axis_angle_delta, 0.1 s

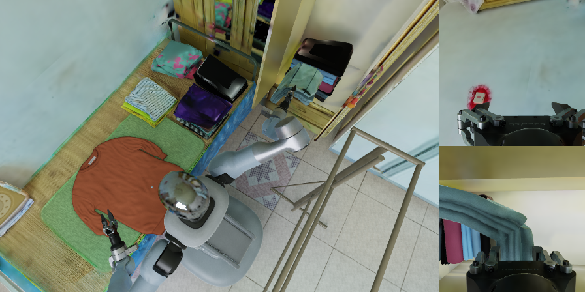R -63 -839 420, 3 -99 -11, 1 -11 99, 48. L 414 232 305, 75 -54 38, 31 -22 -93, 102. Camera -170 87 1613, 21 -32 -92, -84 -54 0

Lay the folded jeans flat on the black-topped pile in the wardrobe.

right position: 1.8 -3.0 0.9; rotation: -0.36 0.02 -0.93 2.7; gripper: 0.7
left position: 0.0 0.0 0.0; rotation: 0.98 0.03 0.21 0.1; gripper: 10.3
